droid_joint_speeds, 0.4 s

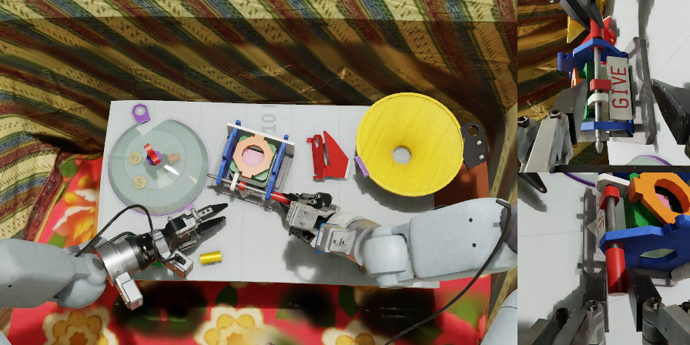R joints 24 61 -124 104 56 10 30, 412 -33 68, 44 59 -67, 89 -22 40, 16. L joints 6 -43 107 -83 19 0 -56, 376 87 62, 53 -82 -23, -27 9 -96, 54. Camera 117 -5 1316, 27 2 -96, 7 -100 0

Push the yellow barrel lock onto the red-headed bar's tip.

[0.00, 0.00, 0.00, 0.00, 0.00, 0.00, 0.00, 1.00, -0.52, -0.18, 0.33, 0.36, 0.73, -0.73, 0.12, 0.67]
